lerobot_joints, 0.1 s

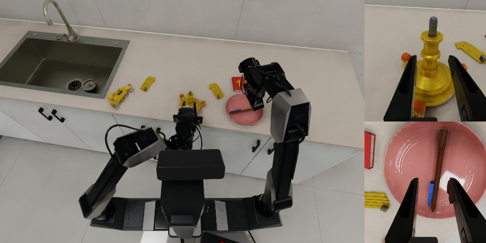R joints 13 119 -112 70 -15 88, 387 -300 80, 26 -22 -94, -94 -26 -20, 31. L joints -58 132 -60 -76 52 4, 378 -32 88, 99 -12 0, -12 -99 1, 39. Camera -115 -7 798, 50 1 -87, -2 -100 -2
{"right_j1.pos": 13.0, "right_j2.pos": 119.5, "right_j3.pos": -112.2, "right_j4.pos": 70.2, "right_j5.pos": -15.2, "right_j6.pos": 87.5, "right_grip.pos": 30, "left_j1.pos": -58.1, "left_j2.pos": 132.1, "left_j3.pos": -60.1, "left_j4.pos": -76.4, "left_j5.pos": 52.3, "left_j6.pos": 3.6, "left_grip.pos": 37}

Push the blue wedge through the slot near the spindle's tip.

{"right_j1.pos": 11.5, "right_j2.pos": 123.2, "right_j3.pos": -115.9, "right_j4.pos": 73.9, "right_j5.pos": -17.1, "right_j6.pos": 88.2, "right_grip.pos": 29, "left_j1.pos": -58.1, "left_j2.pos": 132.1, "left_j3.pos": -60.1, "left_j4.pos": -76.4, "left_j5.pos": 52.4, "left_j6.pos": 3.6, "left_grip.pos": 37}
